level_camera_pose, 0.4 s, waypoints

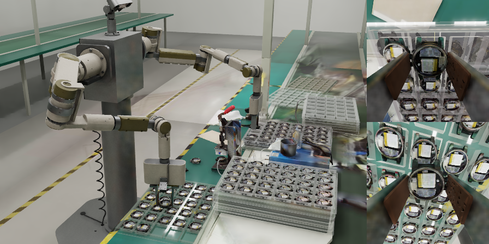R -69 827 1390, 0 100 0, -100 0 9, 48. L 379 791 2112, 0 100 -1, 35 0 94, 48. Camera 896, 0 34 94, 100 0 0
R483707598500600500400500509048 L595698778500600499535500594048

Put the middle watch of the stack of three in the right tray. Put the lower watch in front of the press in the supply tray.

R479709574500600500405500530036 L595698778500600499535500594037
